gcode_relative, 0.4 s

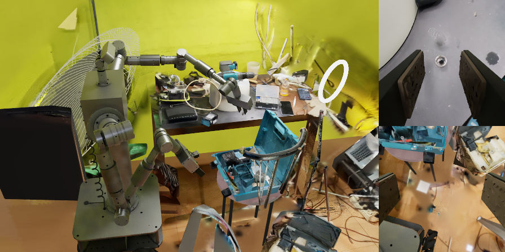R 353 -306 317, 55 16 -82, 27 -96 0, 75. L 722 238 261, 36 35 -87, 70 -71 0, 31. Camera 142 -1491 1376, 12 82 -56, 99 -14 0

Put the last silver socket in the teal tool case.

T1 G91 G1 X0.0 Y0.0 Z0.0 A0.0 B0.0 C0.0 S73.3
T2 G91 G1 X1.8 Y1.5 Z-9.9 A-0.2 B0.3 C-0.1 S3.1
